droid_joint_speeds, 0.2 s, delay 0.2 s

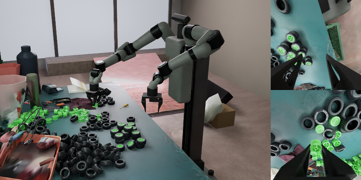R joints -51 19 -51 -69 -37 -11 -80, 543 -60 86, 1 2 -100, 70 72 2, 32. L joints -76 85 -92 -122 -12 4 -58, 299 281 146, 0 -1 -100, -91 41 0, 66. Camera 907 1704 827, -32 -88 -34, -94 34 0

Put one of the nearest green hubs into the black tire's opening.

[0.01, 0.13, -0.30, -0.58, 0.07, 0.56, 0.00, 0.72, 0.00, -0.01, -0.01, -0.01, 0.00, 0.01, 0.01, 0.25]
